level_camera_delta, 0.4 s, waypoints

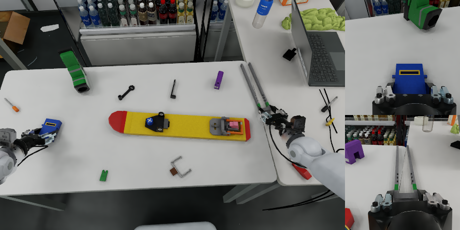R 405 885 508, -16 50 85, 98 0 19, 48. L -513 885 396, 12 71 69, 99 0 -17, 60. Camera 896, 0 88 47, 100 0 0

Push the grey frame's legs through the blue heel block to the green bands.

R500462488500496500486 L510468499501504499486
